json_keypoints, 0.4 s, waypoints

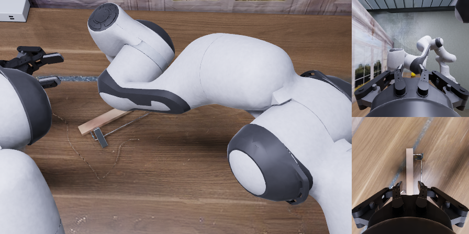R 604 141 72, 13 -22 -97, -87 -50 0, 47. L 490 321 312, 0 -97 24, -100 0 0, 47. Camera -11 77 1036, 47 -1 -88, -1 -100 0
{"right": {"points": [588.6, 167.3, 188.4, 633.1, 157.3, 72.6, 575.4, 124.0, 72.4]}, "left": {"points": [490.6, 437.6, 282.6, 456.9, 321.2, 311.6, 523.9, 321.1, 311.6]}}

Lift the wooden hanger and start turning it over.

{"right": {"points": [595.0, 163.8, 168.6, 639.1, 153.8, 52.5, 581.3, 120.8, 52.5]}, "left": {"points": [489.6, 437.1, 284.1, 456.4, 320.6, 312.9, 523.0, 320.6, 312.9]}}
